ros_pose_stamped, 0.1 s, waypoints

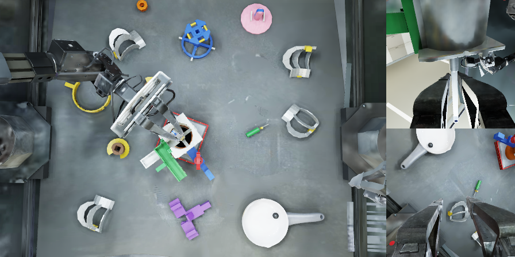R -79 -291 245, -18 41 -89, 58 78 24, 30. L 15 36 197, -63 -77 3, 77 -63 1, 6. Camera -4 6 721, 6 0 -100, 0 -100 0
right_pose: {position: {x: -0.0786, y: -0.2911, z: 0.2452}, orientation: {x: -0.281, y: -0.932, z: -0.175, w: 0.149}}
right_gripper: {position: 0.0300}
left_pose: {position: {x: 0.0154, y: 0.0363, z: 0.1968}, orientation: {x: 0.630, y: 0.295, z: -0.648, w: 0.310}}
left_gripper: {position: 0.0058}

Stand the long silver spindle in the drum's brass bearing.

right_pose: {position: {x: -0.0783, y: -0.2909, z: 0.2452}, orientation: {x: -0.281, y: -0.930, z: -0.180, w: 0.153}}
right_gripper: {position: 0.0294}
left_pose: {position: {x: 0.0165, y: 0.0353, z: 0.1876}, orientation: {x: 0.636, y: 0.294, z: -0.644, w: 0.307}}
left_gripper: {position: 0.0000}
